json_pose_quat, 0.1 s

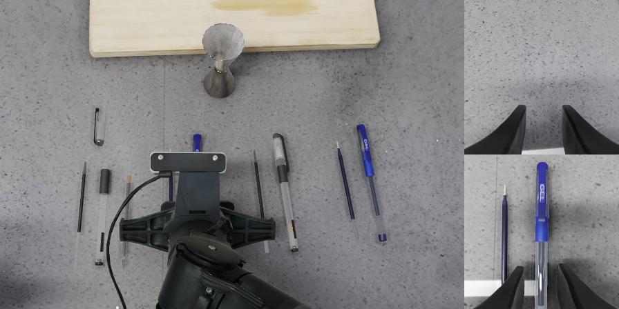R 308 4 20, 47 1 -88, 0 -100 -1, 25. L 243 264 89, 61 -5 -79, -8 -100 0, 25. Camera 154 5 718, 30 -6 -95, -2 -100 6
{"right": {"position": [0.308, 0.004, 0.020], "rotation": [0.004, -0.970, 0.000, -0.243], "gripper": 0.025}, "left": {"position": [0.243, 0.264, 0.089], "rotation": [0.014, 0.945, -0.039, 0.325], "gripper": 0.025}}

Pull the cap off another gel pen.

{"right": {"position": [0.308, 0.004, 0.014], "rotation": [-0.002, -0.971, 0.005, -0.238], "gripper": 0.023}, "left": {"gripper": 0.027}}
